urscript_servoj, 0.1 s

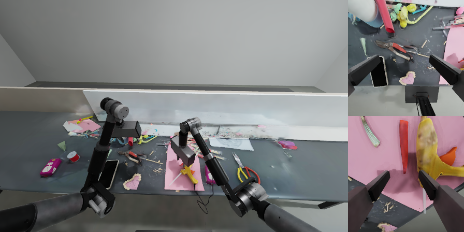R joints 136 -106 -113 -70 7 117 84, 518 -44 42, 0 0 -100, -80 -60 -1, 47. L joints -119 -104 121 -112 3 134 -31, 569 244 178, 21 0 -98, 0 -100 0, 82. Torso joints 492. Base. Camera 139 1 711, 77 0 -63, 0 -100 0
servoj([2.3681, -1.8545, -1.9713, -1.2262, 0.1149, 2.0498, 1.4620]) # right
rq_move(108) # right
servoj([-2.0741, -1.8087, 2.1036, -1.9598, 0.0592, 2.3310, -0.5374]) # left
rq_move(0) # left
set_torso([0.492])
set_base([0.000, 0.000, 0.0000])

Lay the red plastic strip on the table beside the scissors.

rq_move(125) # right
rq_move(3) # left
set_base([0.000, 0.000, -0.0002])
